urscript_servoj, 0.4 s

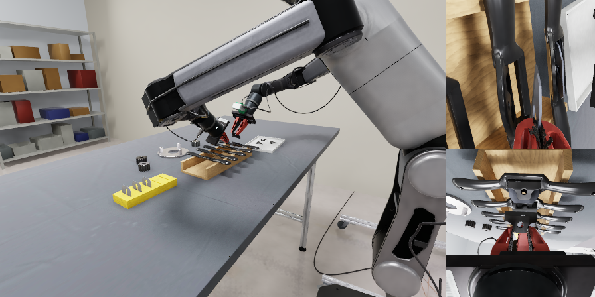R joints 18 124 -55 -17 -36 -16, 380 -142 110, 19 70 -69, -98 16 -10, 22. L joints -15 159 -82 4 36 -51, 386 -72 86, -8 -78 -62, -23 -59 77, 1. Camera -85 760 353, 48 -82 -30, -86 -51 0
servoj([0.3126, 2.1654, -0.9572, -0.2928, -0.6269, -0.2766]) # right
rq_move(199) # right
servoj([-0.2659, 2.7785, -1.4303, 0.0686, 0.6202, -0.8946]) # left
rq_move(252) # left

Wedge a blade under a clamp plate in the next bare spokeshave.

servoj([0.3124, 2.1978, -0.9451, -0.3762, -0.6467, -0.2003]) # right
rq_move(240) # right
servoj([-0.2383, 2.7768, -1.4369, 0.1024, 0.6009, -0.8995]) # left
rq_move(255) # left
